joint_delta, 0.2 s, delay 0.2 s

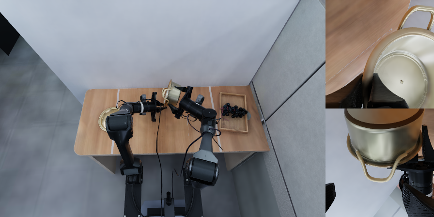R joints -15 69 -40 84 53 31, 321 -51 245, 70 64 -32, -65 38 -66, 89. L joints 4 105 -48 -84 61 2, 353 -3 95, 32 -84 -44, 77 -4 64, 12. Camera -196 -21 1037, 49 3 -87, 1 -100 -2

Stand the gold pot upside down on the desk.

R519573475512529476501 L500500500500500500488
